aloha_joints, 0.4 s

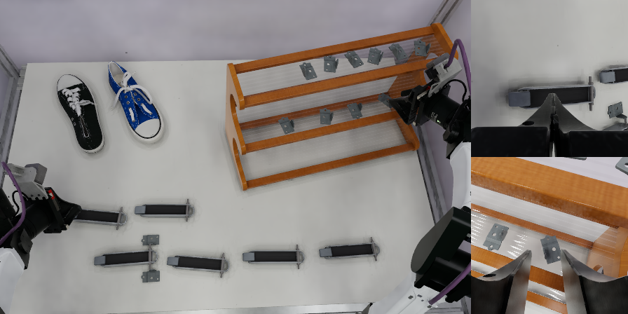R joints -28 110 92 -13 -53 -28, 509 -429 214, 82 48 -33, 51 -86 2, 37. L joints 23 78 35 -6 39 5, 313 329 69, 72 -38 -58, -13 -90 42, 0. Camera 7 2 1003, 41 -5 -91, -4 -100 4
[0.409, 1.365, 0.615, -0.104, 0.680, 0.095, 0.00, -0.487, 1.925, 1.603, -0.235, -0.932, -0.493, 0.39]

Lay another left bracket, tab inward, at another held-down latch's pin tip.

[0.409, 1.365, 0.614, -0.104, 0.680, 0.095, 0.00, -0.476, 1.934, 1.635, -0.250, -0.946, -0.473, 0.40]
